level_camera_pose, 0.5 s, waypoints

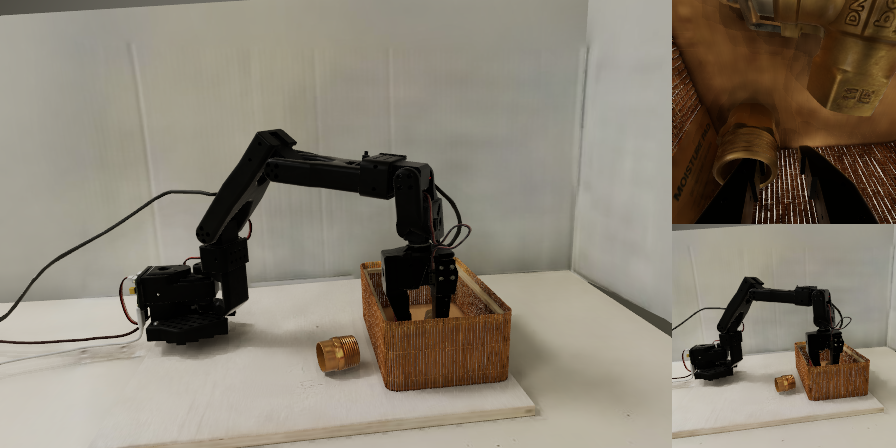R 79 232 508, 1 100 -5, 100 -1 5, 13. Camera 272, -1 22 98, 100 6 0
R520558377501600495600499505013

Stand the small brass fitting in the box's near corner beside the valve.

R519553376501600495600499506012
